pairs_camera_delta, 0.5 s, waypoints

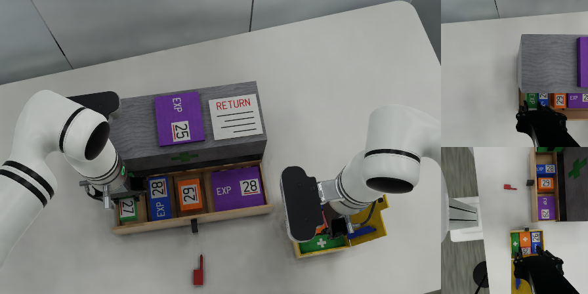R 178 117 821, -2 34 94, -16 -93 33, 45. L -165 86 845, 0 33 94, 99 -15 5, 28. Camera 900, 0 -33 -94

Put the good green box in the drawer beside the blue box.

R: position x=+0 y=+0 z=+0 grip=-1 | L: position x=-1 y=+12 z=+28 rotation rx=-0.3 ry=-0.2 rz=+0.1 grip=-5
